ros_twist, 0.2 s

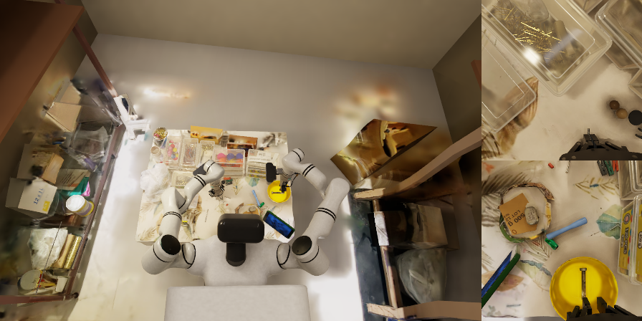R 378 -230 102, 0 0 -100, 100 0 0, 17. L 370 103 7, 0 0 -100, 67 -74 1, 4. Camera -122 6 1365, 46 -2 -89, 0 -100 2

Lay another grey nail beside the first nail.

right_twist: {linear: {x: 0.000, y: 0.000, z: 0.000}, angular: {x: 0.00, y: 0.00, z: 0.00}}
right_gripper: {position: 0.018}
left_twist: {linear: {x: 0.001, y: -0.002, z: -0.001}, angular: {x: 0.00, y: 0.00, z: 0.00}}
left_gripper: {position: 0.000}
